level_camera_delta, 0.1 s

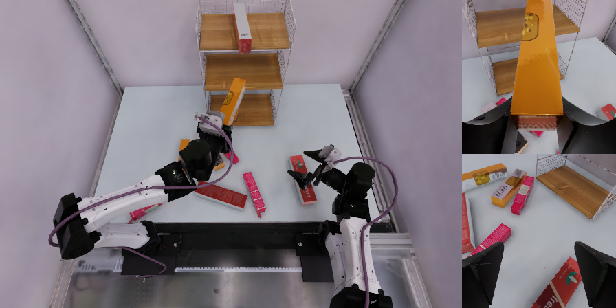R 216 746 400, -75 7 66, 65 -11 75, 87. L -31 623 462, 31 1 95, 95 -4 -31, 38. Camera 947, -1 86 50, 100 2 0

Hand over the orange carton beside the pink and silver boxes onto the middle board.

R510499512499507504501 L483502538495466508462
